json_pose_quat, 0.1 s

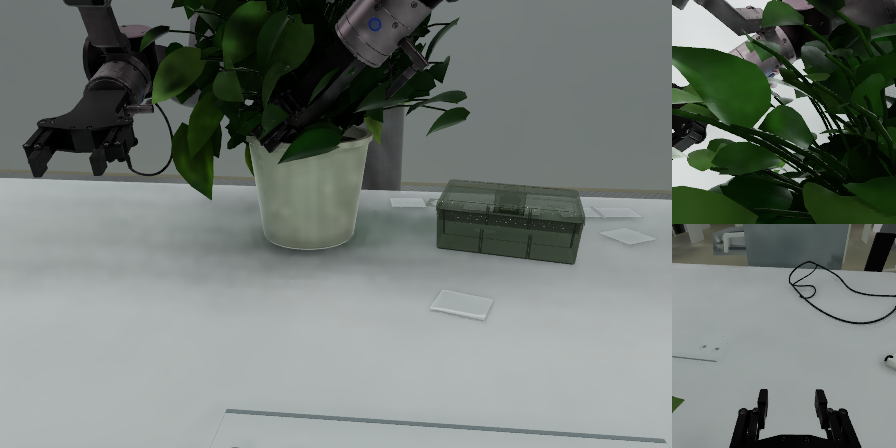R 566 -236 133, 95 14 -27, 14 -99 -2, 45. L 447 -72 133, -27 -65 -71, -92 39 -1, 8. Camera 1047 41 245, -94 -7 -32, -8 100 1
{"right": {"position": [0.566, -0.236, 0.133], "rotation": [0.051, -0.795, -0.049, -0.602], "gripper": 0.045}, "left": {"position": [0.447, -0.072, 0.133], "rotation": [0.315, 0.512, -0.770, 0.213], "gripper": 0.008}}

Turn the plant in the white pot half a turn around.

{"right": {"gripper": 0.043}, "left": {"position": [0.449, -0.063, 0.133], "rotation": [0.304, 0.556, -0.737, 0.233], "gripper": 0.000}}
